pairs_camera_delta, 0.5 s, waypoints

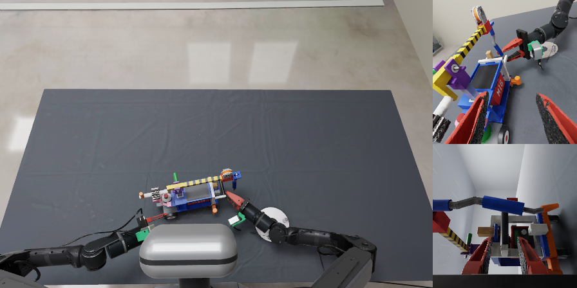R 48 195 1129, -79 -56 26, -3 44 90, 36. L -167 265 974, 82 -25 52, 36 92 -13, 49. Camera 1208, 2 -45 -89

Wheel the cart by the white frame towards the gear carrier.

R: position x=-15 y=-10 z=+4 rotation rx=+0.1 ry=-0.1 rz=-0.1 grip=+1 | L: position x=+0 y=+0 z=+0 rotation rx=+0.1 ry=-0.1 rz=+0.1 grip=+1
